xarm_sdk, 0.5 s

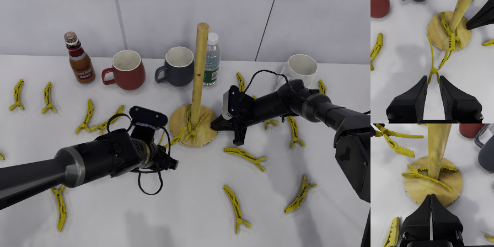R 416 -82 23, 7 72 -69, 100 -7 3, 0. L 307 73 63, 43 -16 -89, -32 -95 1, 23. Camera 1 4 695, 53 0 -85, 2 -100 2
right.set_servo_cartesian([415.8, -81.6, 23.0, 177.5, -46.0, 87.8])
right.set_gripper_position(0)
left.set_servo_cartesian([307.4, 72.5, 63.2, 179.1, -27.4, -18.6])
left.set_gripper_position(193)

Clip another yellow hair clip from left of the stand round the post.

right.set_servo_cartesian([411.7, -87.1, 7.2, 179.0, -44.5, 86.7])
left.set_servo_cartesian([307.7, 28.9, 59.5, 179.4, -27.9, -18.8])
left.set_gripper_position(0)
